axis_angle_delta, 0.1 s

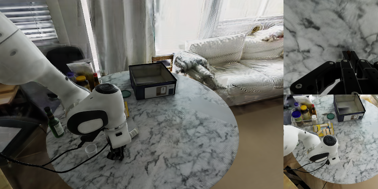R 476 -256 15, 0 0 -100, 96 27 0, 11. Camera 230 -571 602, 65 51 -57, 60 -80 -2

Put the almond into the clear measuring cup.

position: -0.1 0.0 0.7; rotation: 0.78 0.62 0.04 0.5; gripper: 0.0
